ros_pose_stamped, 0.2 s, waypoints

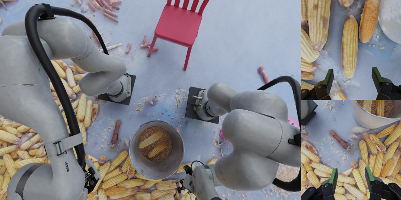R 428 -261 456, -25 11 -96, 66 75 -8, 58. L 445 256 137, -5 -11 -99, -86 -50 10, 78. Camera 212 -40 1145, -20 -4 -98, -21 98 0
right_pose: {position: {x: 0.4284, y: -0.2614, z: 0.4559}, orientation: {x: -0.353, y: -0.925, z: -0.009, w: 0.138}}
right_gripper: {position: 0.0579}
left_pose: {position: {x: 0.4447, y: 0.2558, z: 0.1371}, orientation: {x: 0.865, y: -0.498, z: 0.006, w: 0.061}}
left_gripper: {position: 0.0777}

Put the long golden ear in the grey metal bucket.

right_pose: {position: {x: 0.4439, y: -0.2877, z: 0.4582}, orientation: {x: -0.355, y: -0.927, z: 0.004, w: 0.125}}
right_gripper: {position: 0.0583}
left_pose: {position: {x: 0.4460, y: 0.2551, z: 0.1128}, orientation: {x: 0.850, y: -0.523, z: 0.000, w: 0.062}}
left_gripper: {position: 0.0775}
